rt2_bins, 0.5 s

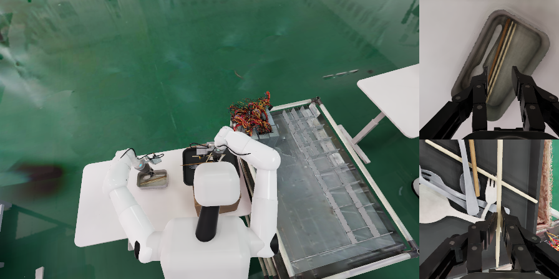R 521 -53 379, 28 10 -95, 96 0 28, 4. L 520 365 159, 20 -10 -97, -84 -54 -12, 29. Camera -107 -27 1581, 52 0 -85, -3 -100 -2

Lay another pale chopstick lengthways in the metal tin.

0 126 143 136 154 144 91 255 128 108 178 99 137 163 178
